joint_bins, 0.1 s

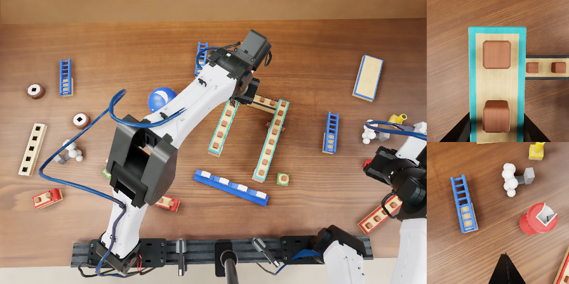R joints -31 49 47 -53 -2 -2, 202 -364 193, 50 -27 -82, -47 -89 1, 0. L joints -37 129 111 -53 -6 -14, 424 -49 111, 33 -14 -93, -37 -93 0, 31. Camera 61 29 780, 30 -1 -95, -2 -100 0

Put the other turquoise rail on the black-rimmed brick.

128 128 128 128 128 128 0 127 127 125 132 128 128 0
